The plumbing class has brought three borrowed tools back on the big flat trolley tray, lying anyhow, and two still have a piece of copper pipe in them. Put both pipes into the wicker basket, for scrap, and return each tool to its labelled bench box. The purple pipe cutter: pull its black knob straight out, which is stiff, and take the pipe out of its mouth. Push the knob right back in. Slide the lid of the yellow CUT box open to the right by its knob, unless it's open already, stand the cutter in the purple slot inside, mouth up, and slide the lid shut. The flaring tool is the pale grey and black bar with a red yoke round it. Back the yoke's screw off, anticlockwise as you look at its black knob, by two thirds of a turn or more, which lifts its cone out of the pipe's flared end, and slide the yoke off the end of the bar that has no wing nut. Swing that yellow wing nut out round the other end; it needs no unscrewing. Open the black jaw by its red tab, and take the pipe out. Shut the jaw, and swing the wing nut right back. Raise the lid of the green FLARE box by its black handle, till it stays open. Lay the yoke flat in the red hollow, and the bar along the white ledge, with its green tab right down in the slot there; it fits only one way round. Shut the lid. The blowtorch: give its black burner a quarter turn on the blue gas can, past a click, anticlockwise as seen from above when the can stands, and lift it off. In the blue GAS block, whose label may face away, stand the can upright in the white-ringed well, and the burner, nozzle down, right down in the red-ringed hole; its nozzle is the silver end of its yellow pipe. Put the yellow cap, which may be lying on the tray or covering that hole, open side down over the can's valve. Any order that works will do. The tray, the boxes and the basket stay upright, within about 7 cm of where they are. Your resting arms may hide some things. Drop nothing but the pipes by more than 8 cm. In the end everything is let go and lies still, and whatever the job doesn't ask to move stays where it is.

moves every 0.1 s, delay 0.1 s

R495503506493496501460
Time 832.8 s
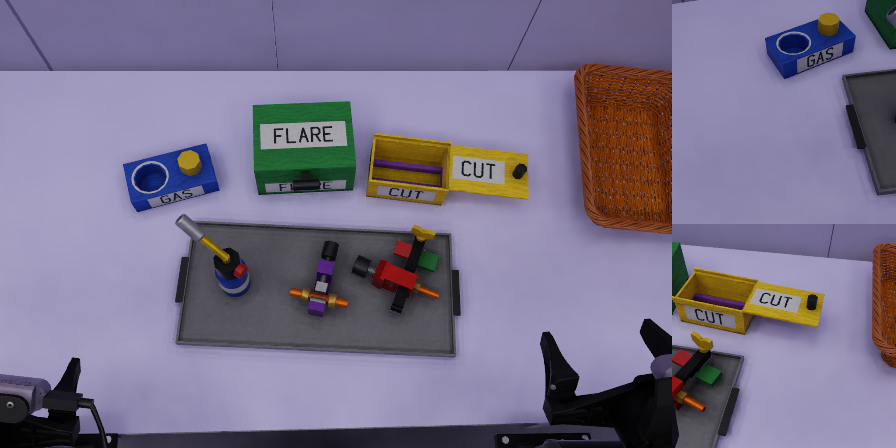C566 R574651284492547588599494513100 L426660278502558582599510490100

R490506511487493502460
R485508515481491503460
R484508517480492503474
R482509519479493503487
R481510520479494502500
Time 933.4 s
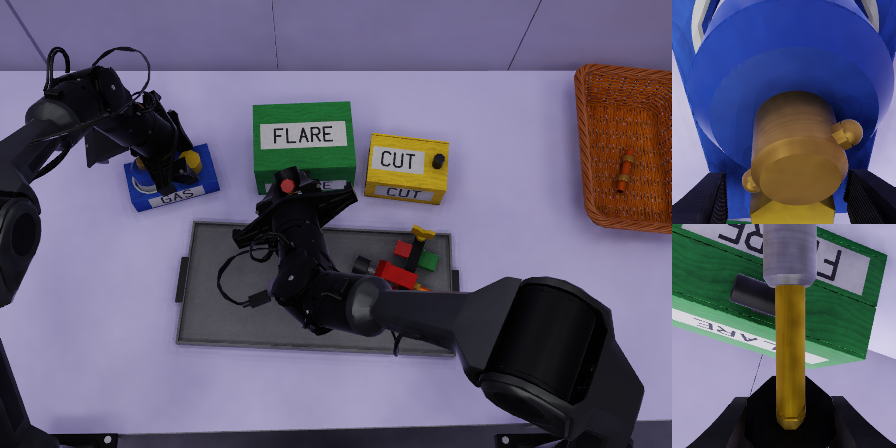C566 R492684342489554584409528470034 L451705360534594508475501597045

L500500499499499499462
L500500500499499500469
L500500500500500500469
L500500500500500500469
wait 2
L499486499
L499472499
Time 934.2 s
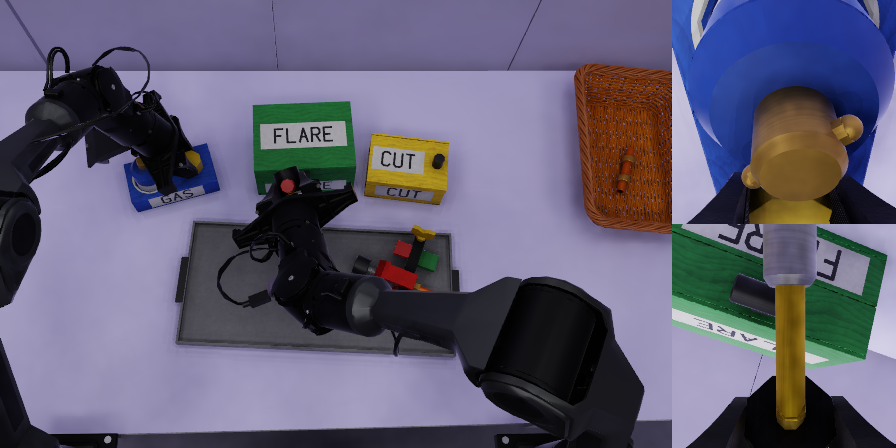C566 R492684342489554584409528470034 L451705360534594508475501597032

L491455497
L483443495501499500490
L468446490502499501490
L455454486502498501490
L462478488
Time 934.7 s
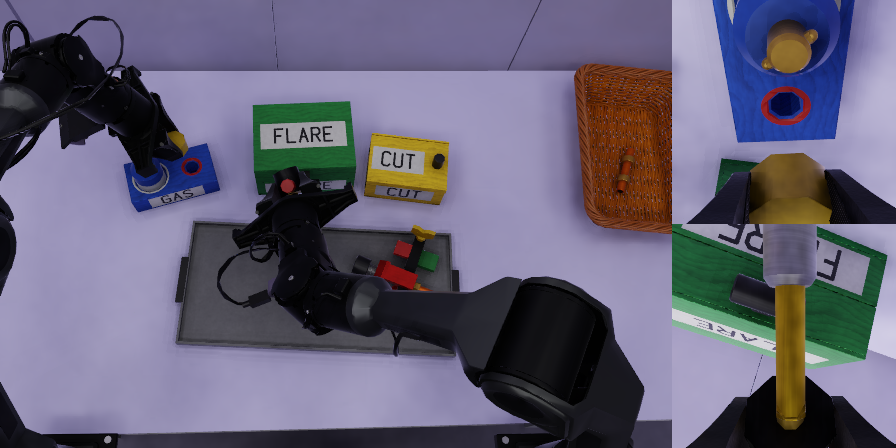C566 R492684342489554584409528470034 L447687359536593509473501596032

L475497490
L487510492
L493511494
L494509497
L494508499502500501490
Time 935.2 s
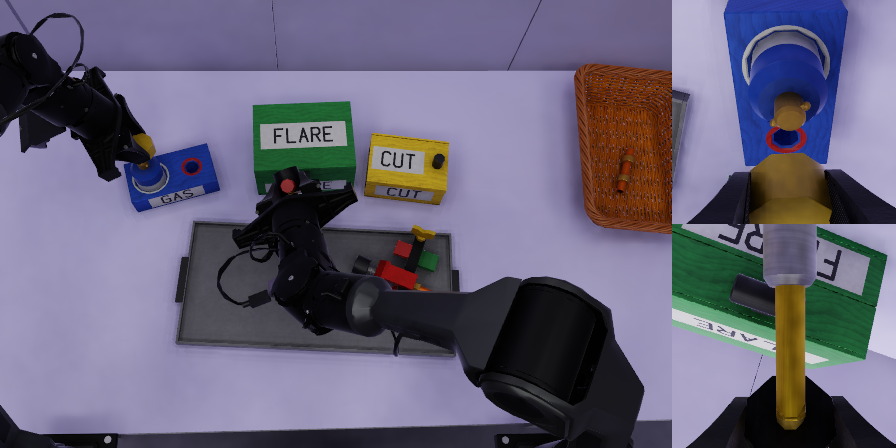C566 R492684342489554584409528470034 L438686355535593509473501596032

L493508500
L494508500
L495506500
L497504500
L498502500
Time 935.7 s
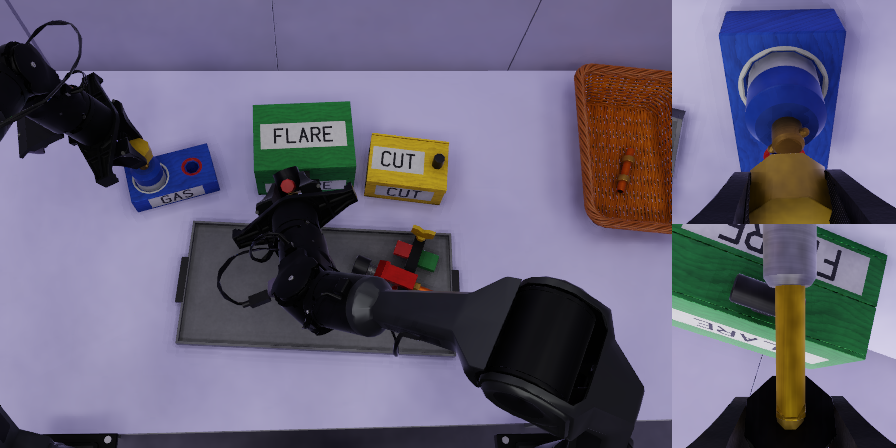C566 R492684342489554584409528470034 L437688355534593510473500596032

L499502500
L499502499
L498502499
L498501500
hold
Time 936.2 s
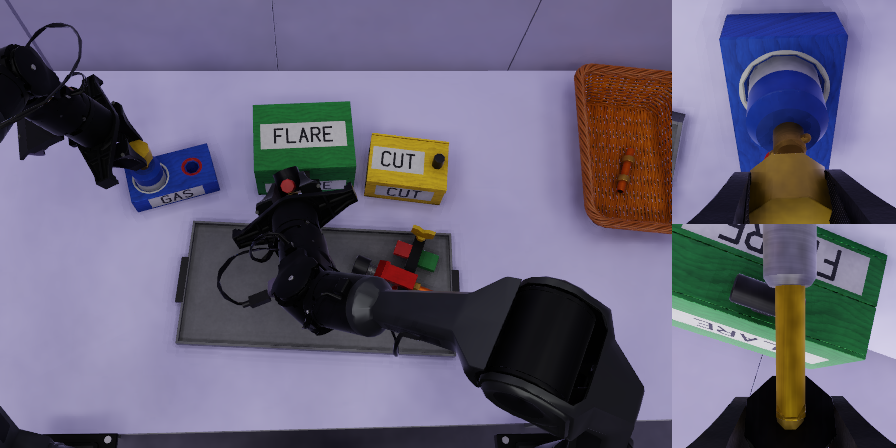C566 R492684342489554584409528470034 L436689355534593510473500596032

hold
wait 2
L500505501501500499490
L500509501502501499490
L499510501
L500510501
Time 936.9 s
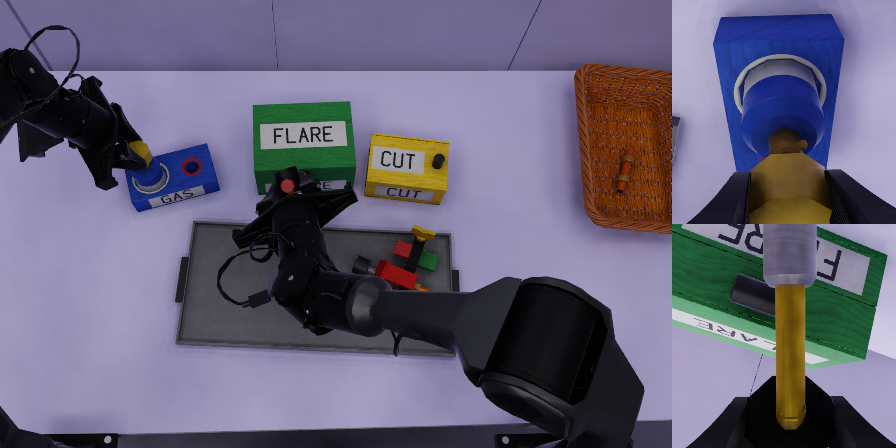C566 R492684342489554584409528470034 L436690355535593512473498596032

L500511500
L500512499
L500513499
L500513500
L500510500
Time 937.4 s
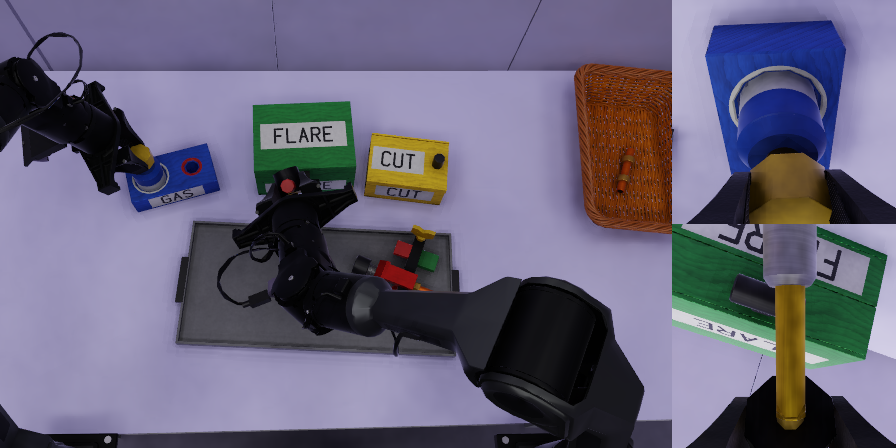C566 R492684342489554584409528470034 L436693355535593512474497596032

L500507499
L500504499
L500503499
L500503499
L500503499
L500503499
L500502499
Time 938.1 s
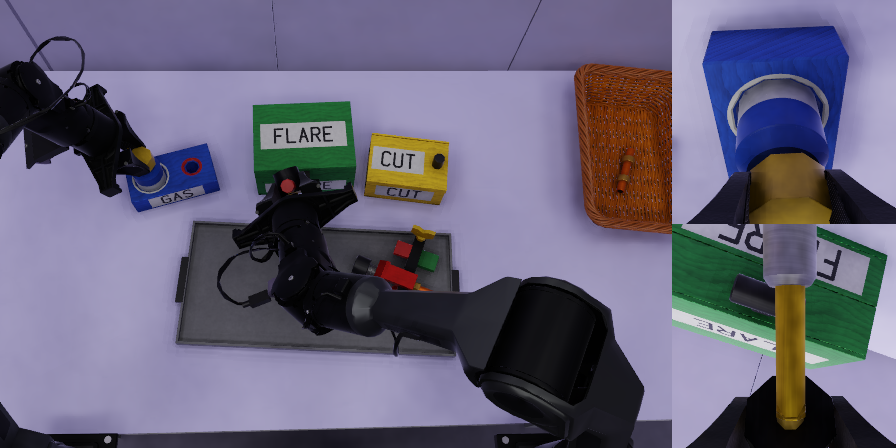C566 R492684342489554584409528470034 L436695355535593512474498596032

hold
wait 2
L500501499500500500519
L500501499500500500519
L500501500500500500515
L500500501
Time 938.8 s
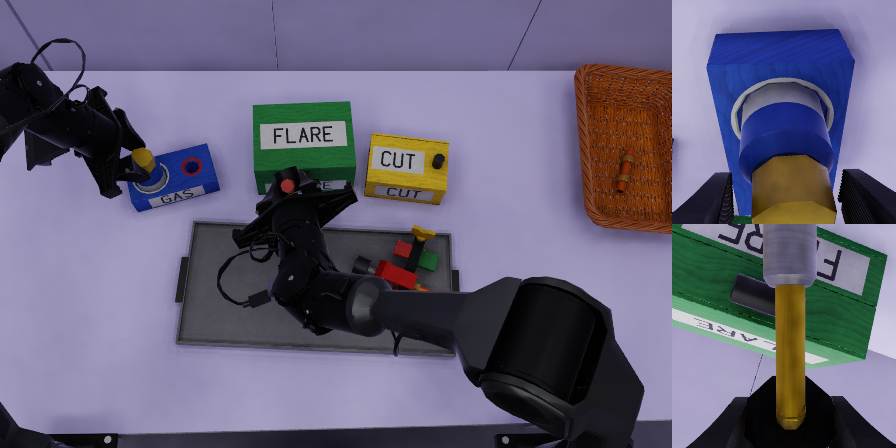C566 R492684342489554584409528470034 L436696355535593511474498596048

hold
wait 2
R485486510502500504490 L498485500
R469472520505501507490 L496471499
R463468524505501508490 L485467497501498500500
R466471522504501507490 L475469496503497501500
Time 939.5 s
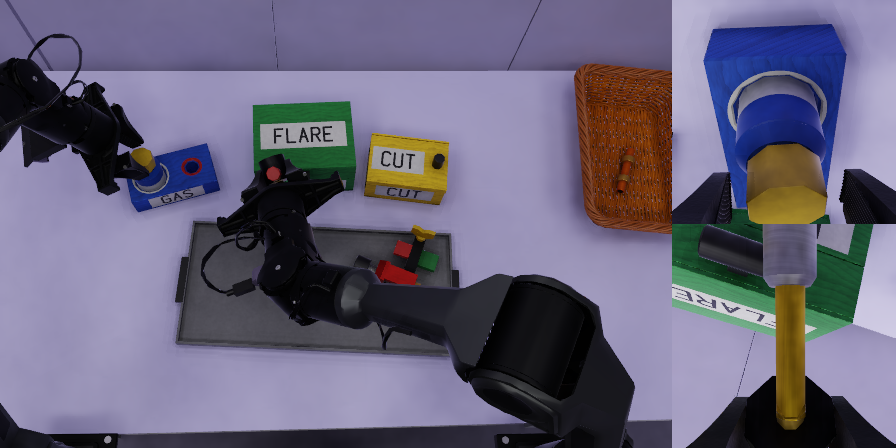C566 R485678346486550585408525471034 L435692355536592512473498596049

R470477520503501506490 L467474495503496501500
R480486514502501504490 L474482496503497501500
R479488515502502504490 L472484495503499502500
R475487518503502505490 L468483495505499502500
R470484521503502506490 L464482494506499502500
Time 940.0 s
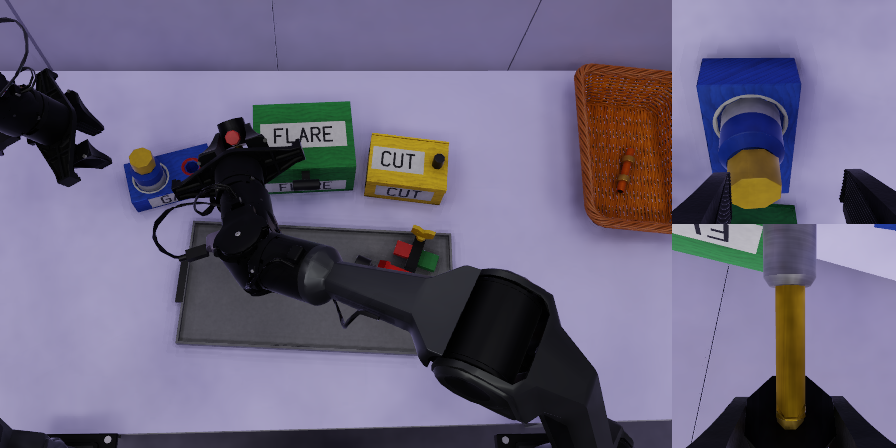C566 R473670353484544588405518473034 L424685355535592519467493594049

R478488515502501505490 L472485494505500502500
R477492515503501505490 L473484496506502502500
R472495519504501507490 L471482498508505503500
R468496521504501508490 L468480499510506503500
R472509519505501509490 L473479503511509504500
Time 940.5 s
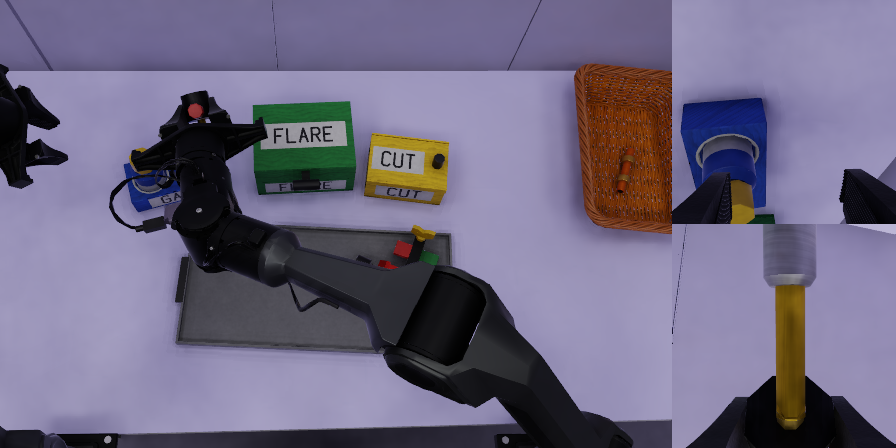C566 R460666361482538591404511476034 L410680354532591526468484594049

R477522516505501510490 L481480505511512505500
R481528515506502510490 L488481506511513505500
R487531511505501508490 L498483508510516505500
R494530508504500505490 L505485509510519505500
R498516505502500504490 L513487511510521505500
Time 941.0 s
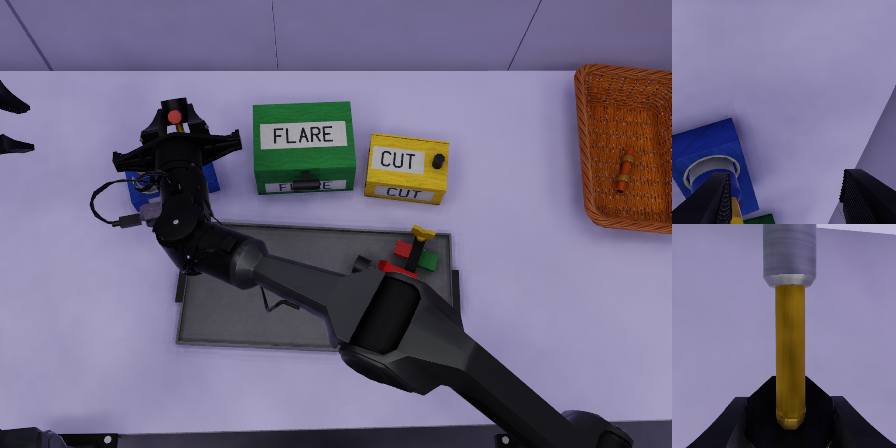C566 R452679366480531593402503478034 L402675357531589534485469594049

R500504504502499503490 L519492511509523504500
R501497504 L526495511508523504500
R501495504 L532496511508524504500
R500494504 L535497510508523503500
R500494503 L533497509507521503500
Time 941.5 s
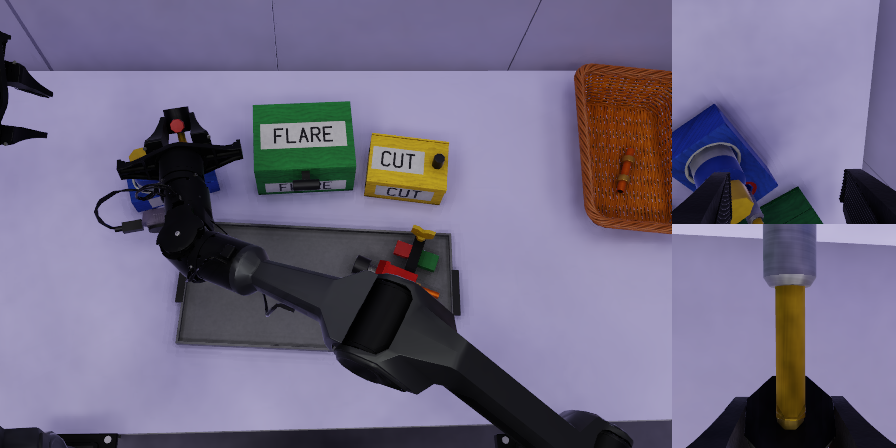C566 R452683366480529594402501479034 L410673361537586535515458589049

R499495502 L528497507505517502500
R499495502 L523497506504514502500
R499496501 L520497504503511501500
R500497500 L518497503503509501500
L516497502502508500500
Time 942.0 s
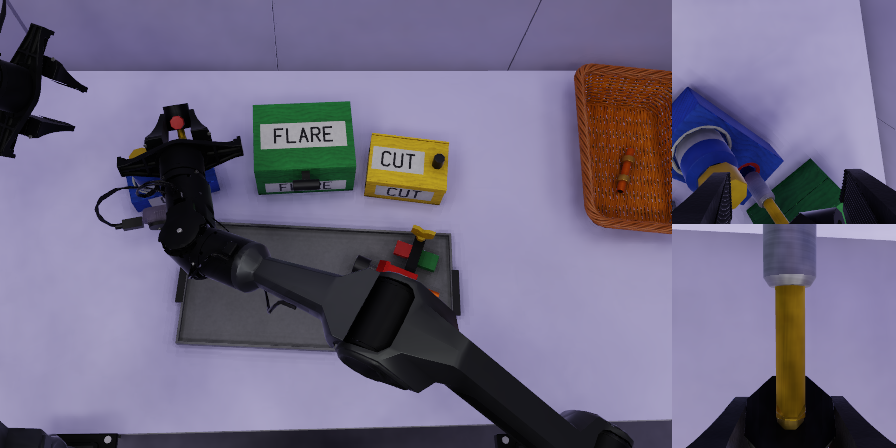C566 R452682367479529593403501478034 L419673364541585533534453582049

L514497502502507500500
L513497502502507500500
L513497502502507500500
L513497502501506500500
L510497501501505500500
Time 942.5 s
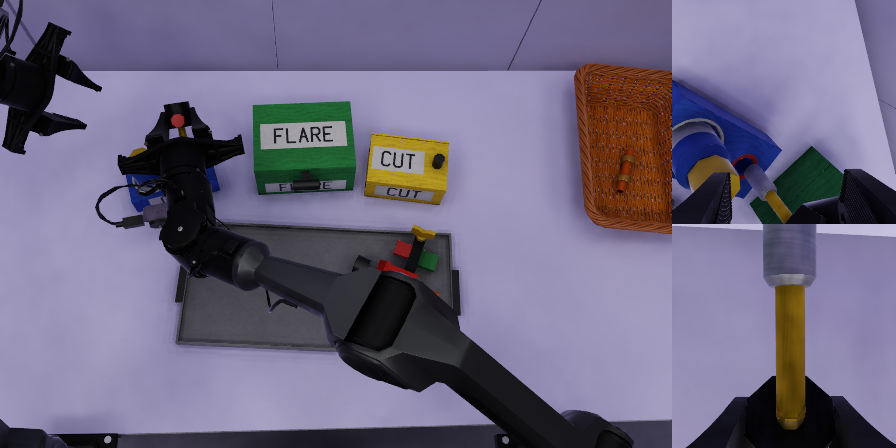C566 R452682367479528594402501478034 L423673365543585532540451577049

L507497500500503500500
L505497500
L505497500
L505497500
L504497499
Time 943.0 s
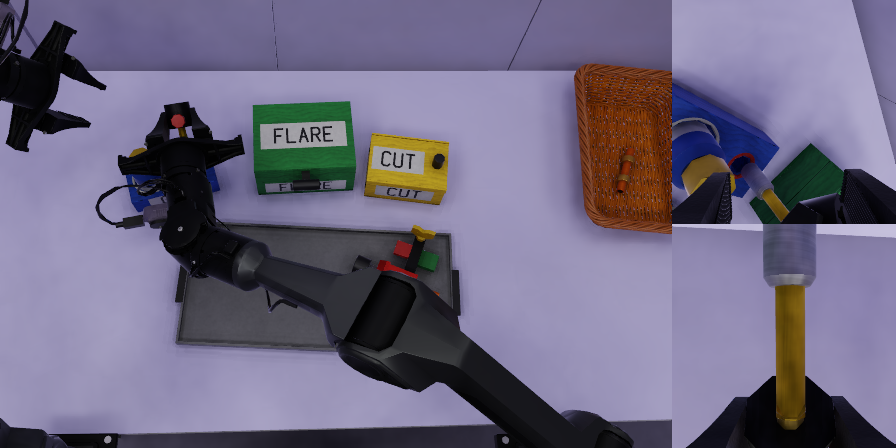C566 R452682367479529594402501478034 L424673366543585531542451576049

L503498499
L502498499
hold
hold
hold
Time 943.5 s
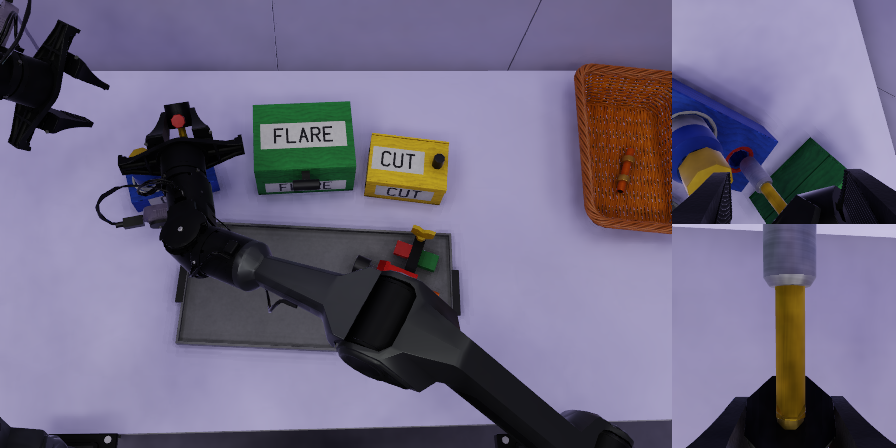C566 R452682367479529594402501478034 L425673366544585530542451576049

hold
R498501497
R497501494
R497503494
R497506495
R498507497
R499508498
R500511498
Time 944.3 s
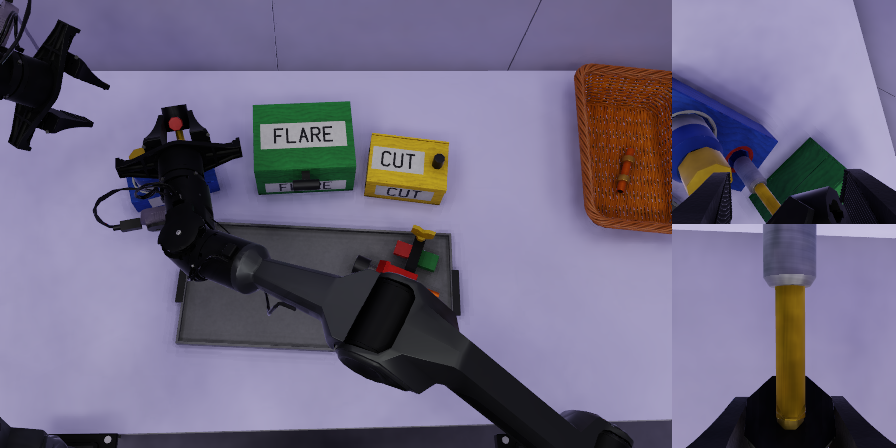C566 R451682366478528593403499477034 L425673366544585530542451576049

R500514498
R500517498
R500518498
R500517498
R500518498
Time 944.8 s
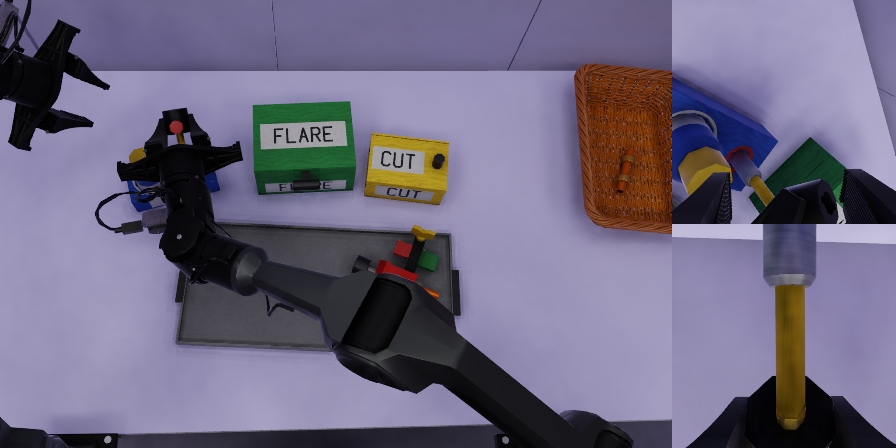C566 R451684366478528594403499477034 L425673366544585530542451576049

R500520498
R500523498
R500526498
R500525498
R500525498497501498490
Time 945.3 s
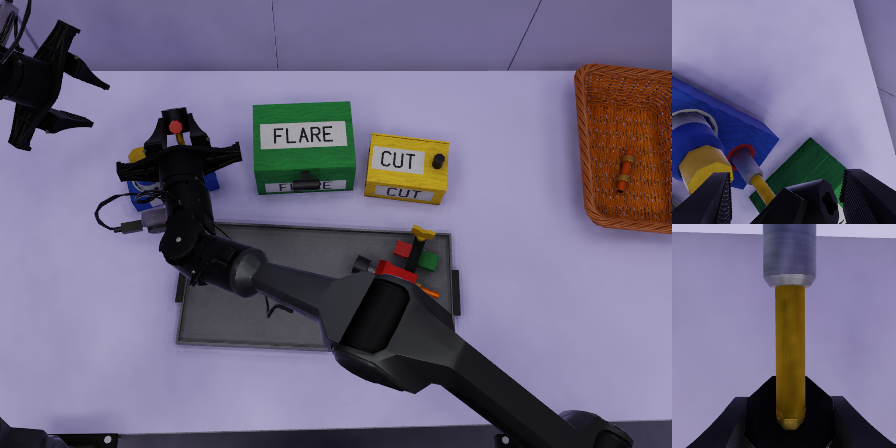C566 R451684366478525594403499477034 L425673366544585530542451576049

R500525498497500498490
R500525498497500498490
R500526497497500498490
R500525497497500498490
R500524497497500498490
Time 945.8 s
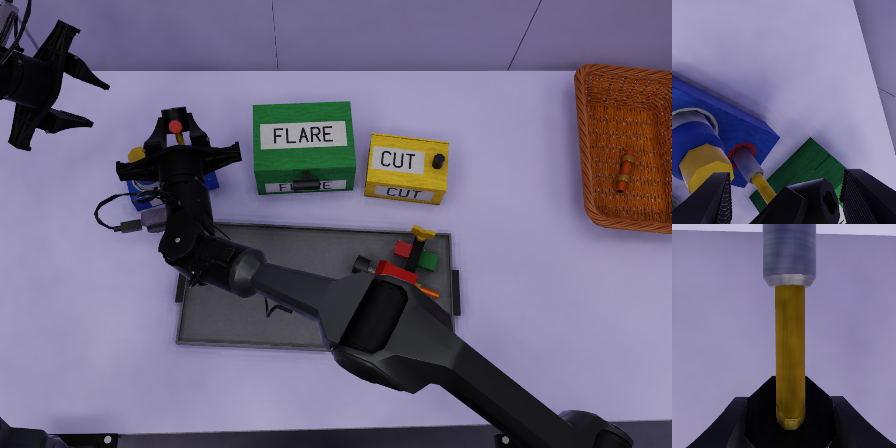C566 R451684366478525594402499478034 L425673366544585530542451576049

R500522497497500498490
R500505498
R500497499
R500497499
R500497499
R500497499
R500498499
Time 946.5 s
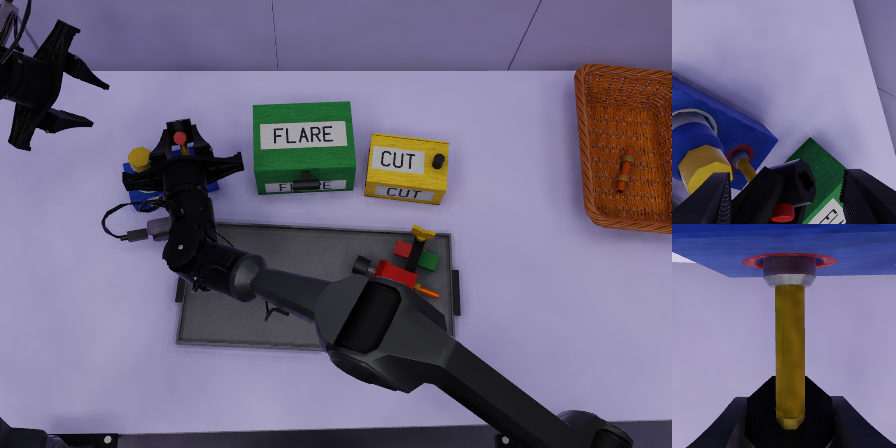C566 R451691366479527594402501478034 L425673366544585530542451576049

R500498499
R499498499
R500498499
R499498499
R499498500
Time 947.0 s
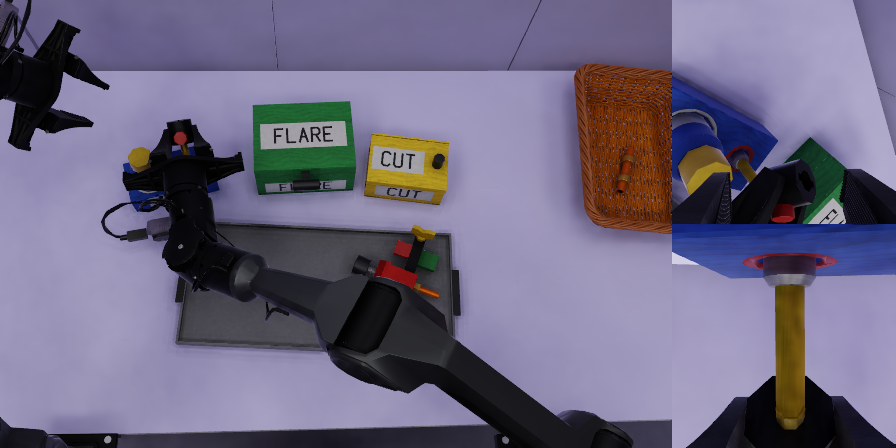C566 R451691366479528594402500478034 L425673366544585530542451576049

hold
R499498500
hold
hold
R500498500500500500514 L500500500500500500517
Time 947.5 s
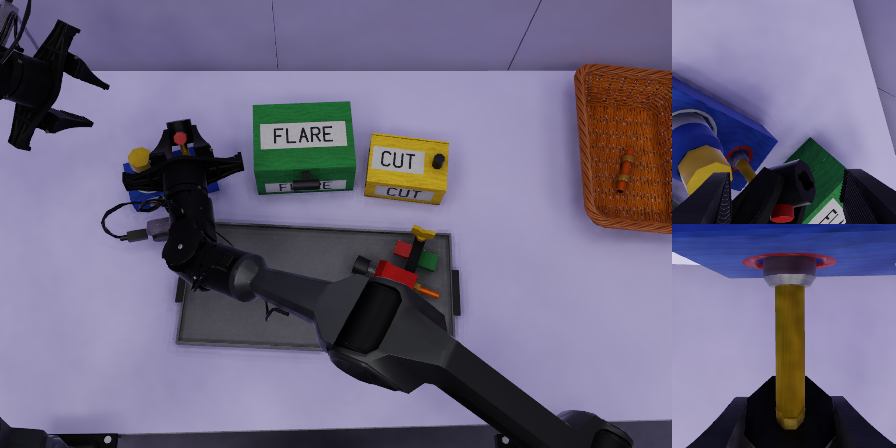C566 R451691366479528594402501478034 L425673366544585530542451576049

R500499500500500500512 L500500500500500500517
R500499500500500500509 L500501500500500500508
R501498502
R502498503
R502498504
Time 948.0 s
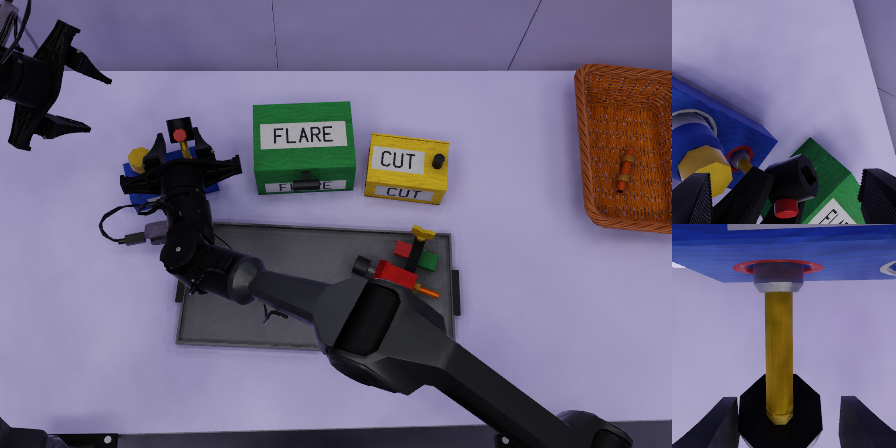C566 R450691364479529593403501478045 L425673366544585530542451576065

R505494490
R508491476
R509487474497505505500
R506481477495509511500
R509480483492513514500
R514484486489516515500
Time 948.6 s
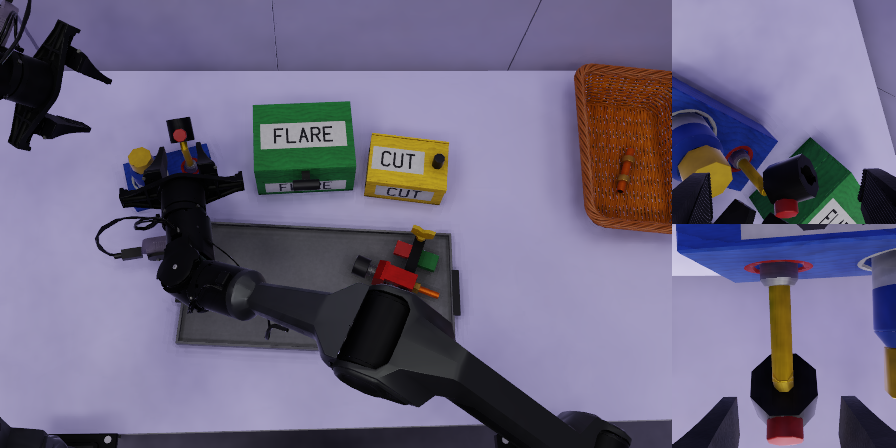C566 R452689357482533593402496482045 L425673366544585530542451576065

R518486486489517515500
R519487485489517516500
R522488484489517516500
R524490483488517516500
R528494481488517515500
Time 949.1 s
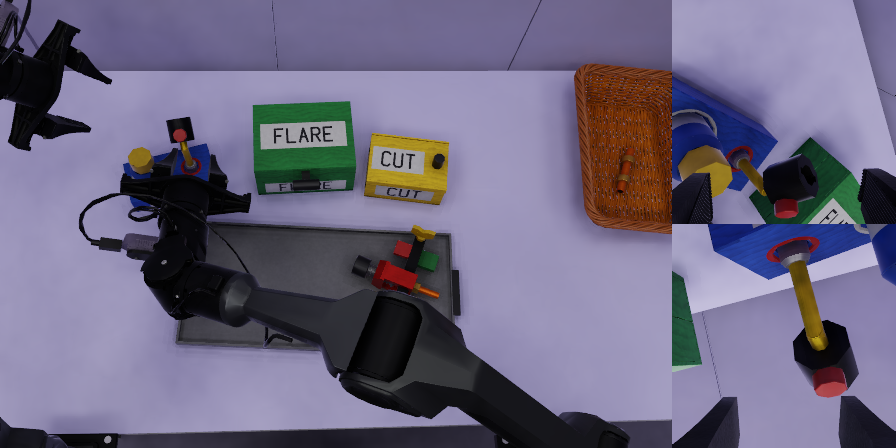C566 R459685351494545589403475506045 L425673366544585530542451576065

R530496481487517514500
R532498479488517514500
R533499479488517515500
R535500478488517515500
R535501478488517515500
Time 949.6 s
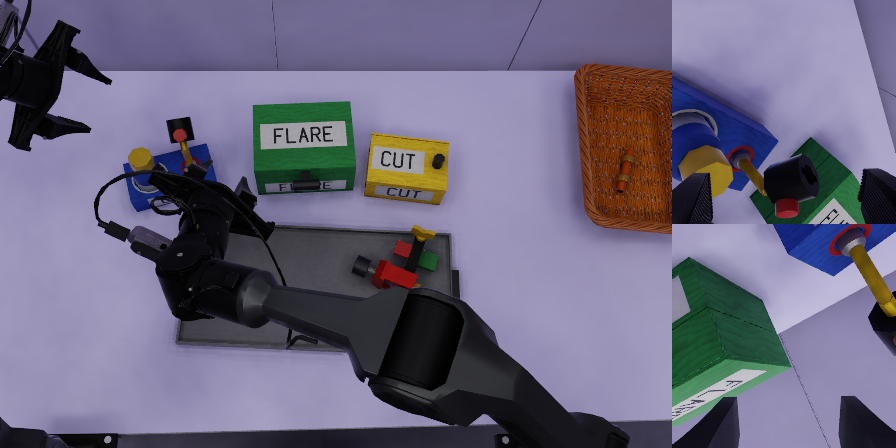C566 R471683343503559580414461533045 L425673366544585530542451576065

R538501479488517515500
R540502480488517515500
R541504479488517515500
R540505480488516516500
R526504487492511512500
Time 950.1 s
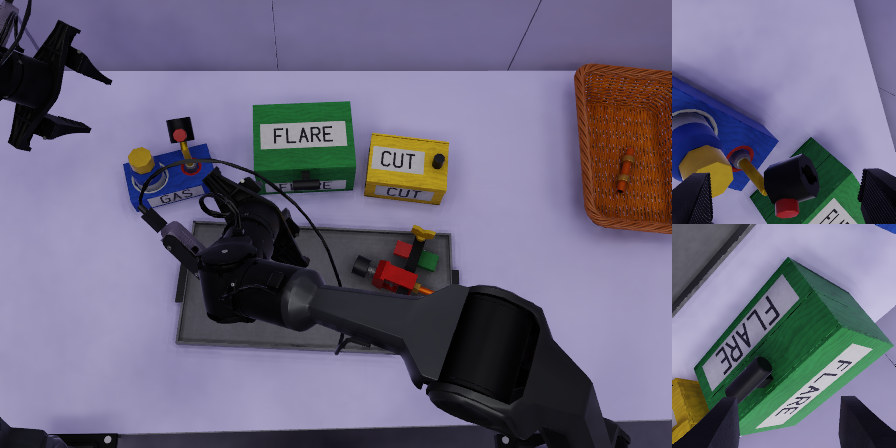C566 R487684334509573568432454558045 L425673366544585530542451576065

R525504487492511512500
R529505484491512513500
R523505487493510510500
R526505486492511511500 L513503497504504505500
R530506484491512512500 L527506494507508511500
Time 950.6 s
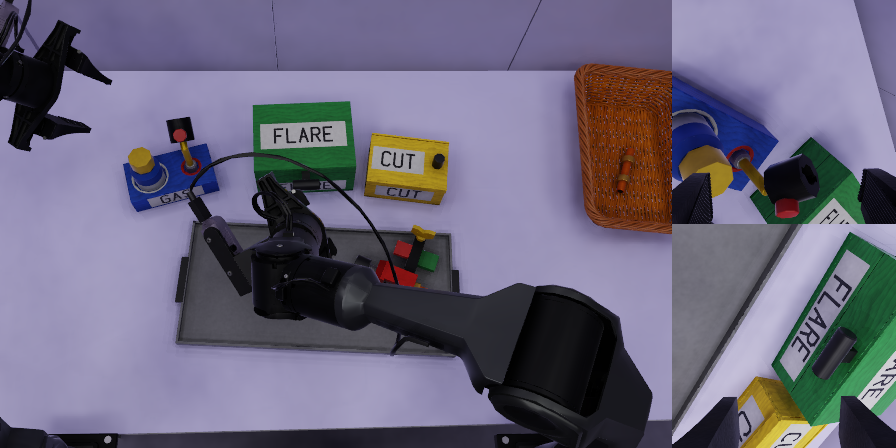C566 R499685328508581558449453572045 L426673365544585530543451576065

R525505487492510511500 L525505496507507511500
R524506488493510511500 L527505497508507511500
R524506487493510511500 L529505495509506511500
R525507486492511511500 L530506494509506512500
R525507485492511511500 L535506493509507512500
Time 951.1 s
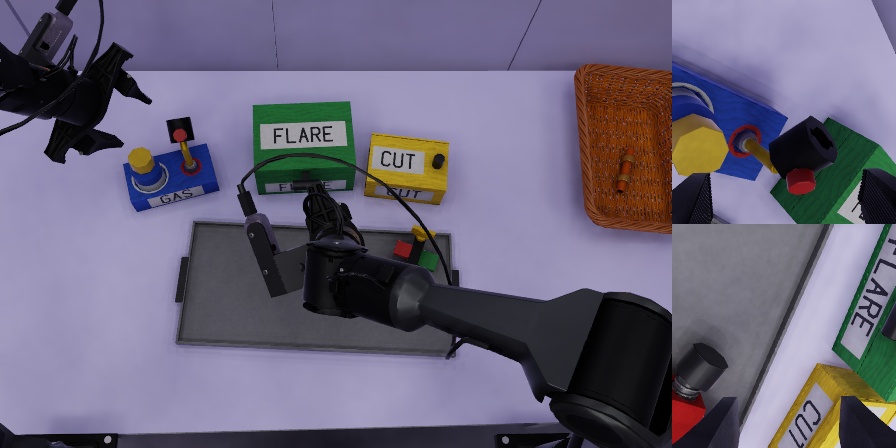C566 R510687322504588548465456583045 L439676361535588532559453566065

R525507485492511511500 L535506494509506512500
R525507485492511511500 L536506493510506512500
R517505490495508509500 L525503497508503508500
R517505490495508508500 L525502497508503508500
R519506489494508509500 L529503495508504508500
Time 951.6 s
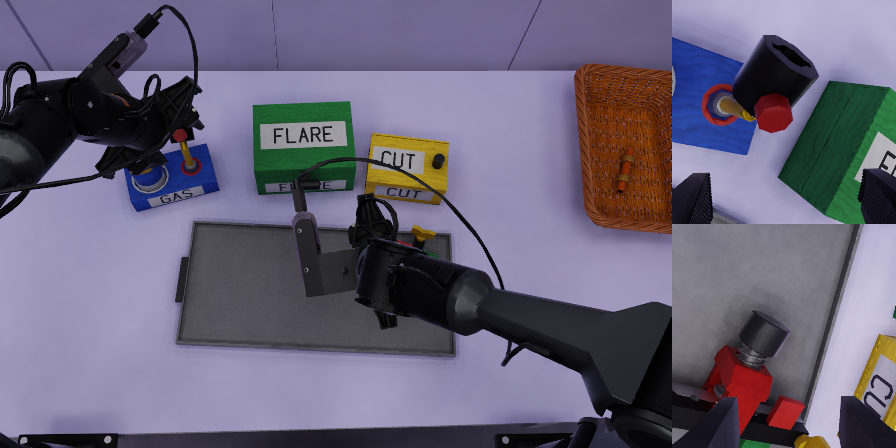C566 R520689316500592539482462591045 L454679356526590536573457554065

R523507487493510510500 L535504493509505510500
R517505490494507508500 L527503496507504507500
R518506489494508509500 L528503496508504507500
R521507487494509510500 L531503495508505508500
R523508486493509510500 L534505493509505509500
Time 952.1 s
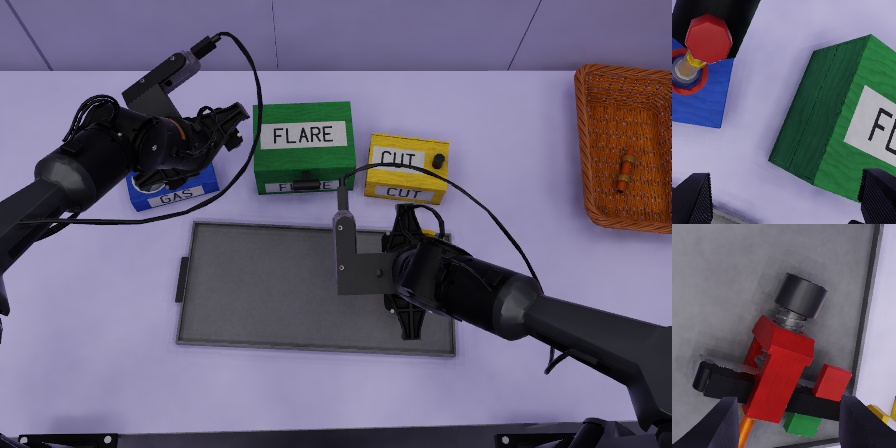C566 R529692312494595531496469595045 L466681352517589542582463544065

R524509485492510511500 L538507493509506510500
R524509485492510511500 L539511493509507511500
R522508486493510511500 L537513493508507510500
R523509486493511512500 L537513494509508512500
R525510485492512512500 L538513494509509513500
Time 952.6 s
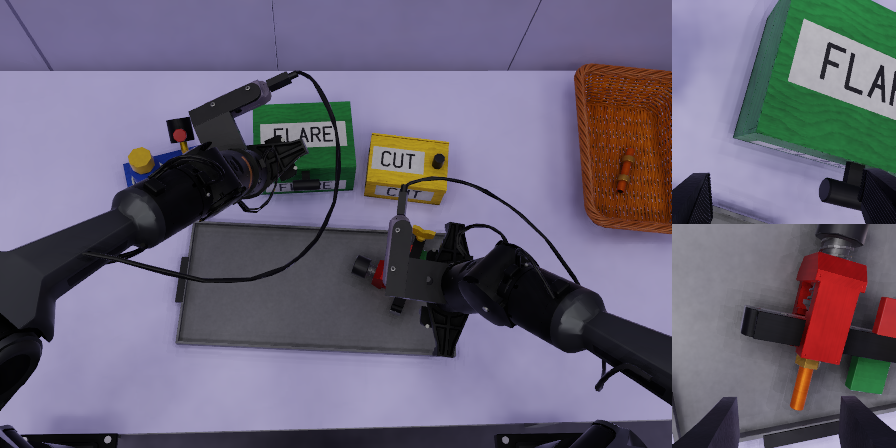C566 R540695305485597521514481597045 L482684347509586550591473531065

R520508488493509510500 L530511497508507511500
R521509487493510511500 L527512499509507512500
R522509486493511512500 L523513502509508513500
R518508488494509509500 L518511503507506510500
R509504492496505506500 L512514507508507512500
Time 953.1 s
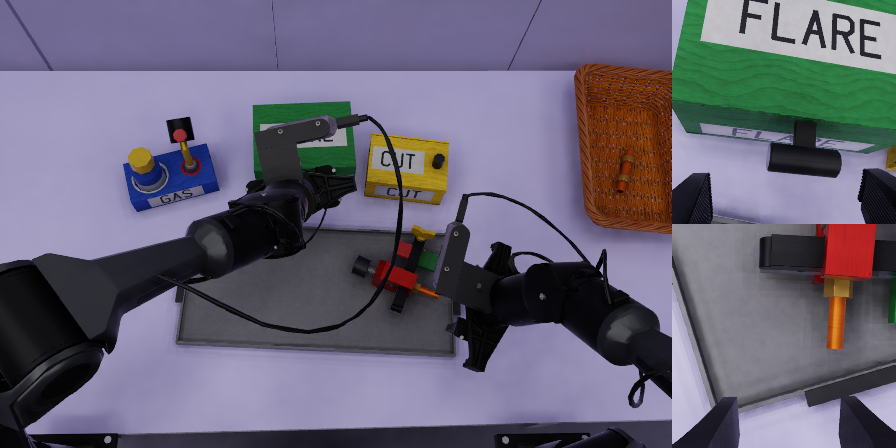C566 R550699300474596514531495595045 L494690344502581559598487516065

R503502495498502503500 L507515510509508512500
R501501496 L504513510508506510500
R500501495 L503511511505503506500
R500501496 L501510510502501503500
R500501496 L500510510
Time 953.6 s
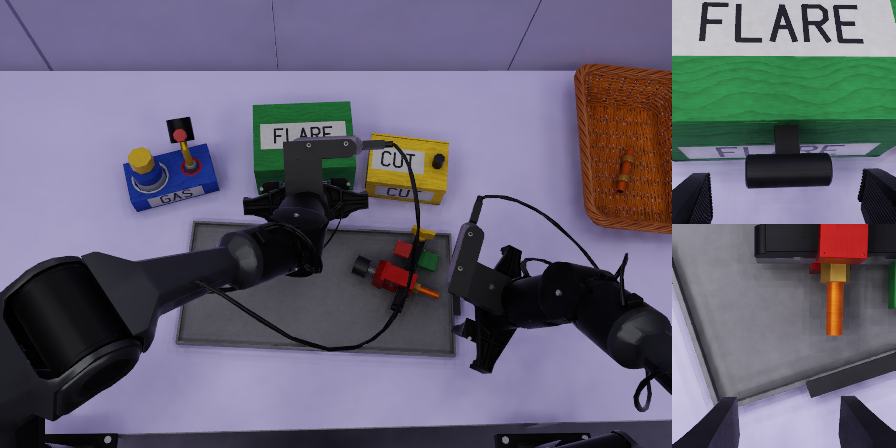C566 R552699300471595514533497594045 L497695347497575566600499506065

R500501497 L500508510
R500501498 L501508511
L501508511
L502508511
L502506509
